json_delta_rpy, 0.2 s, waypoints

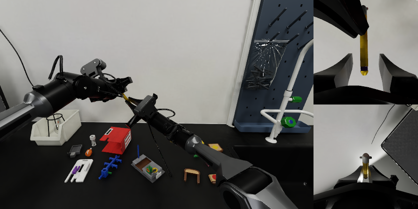R 545 91 312, 52 79 34, -61 62 -50, 11. L 547 129 353, 93 -24 -28, 8 88 -48, 43. Camera -1 -16 531, 92 0 -39, 0 -100 0

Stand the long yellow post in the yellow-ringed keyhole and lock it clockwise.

{"right": {"position": {"x": 0.3, "y": 0.2, "z": -1.6}, "rotation": {"roll": -0.1, "pitch": 0.0, "yaw": 0.0}, "grip": 0.00}, "left": {"position": {"x": -0.1, "y": -0.3, "z": -0.8}, "grip": 0.00}}
